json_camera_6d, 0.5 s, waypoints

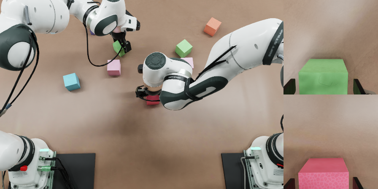R 50 13 1062, 1 35 94, 100 -8 2, 89. L -110 -254 1158, 1 35 94, 65 71 -27, 89. Camera 1029, -1 -35 -94
{"right": {"position": [0.050, 0.013, 1.062], "rotation": [-0.081, -0.932, 0.352, 0.997, -0.079, 0.019], "gripper": 0.089}, "left": {"position": [-0.110, -0.254, 1.158], "rotation": [0.762, -0.609, 0.221, 0.648, 0.711, -0.275], "gripper": 0.089}}

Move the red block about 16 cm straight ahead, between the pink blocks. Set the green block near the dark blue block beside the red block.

{"right": {"position": [0.052, 0.012, 1.059], "rotation": [-0.082, -0.933, 0.349, 0.997, -0.082, 0.013], "gripper": 0.049}, "left": {"position": [-0.111, -0.253, 1.157], "rotation": [0.762, -0.609, 0.221, 0.648, 0.711, -0.274], "gripper": 0.049}}
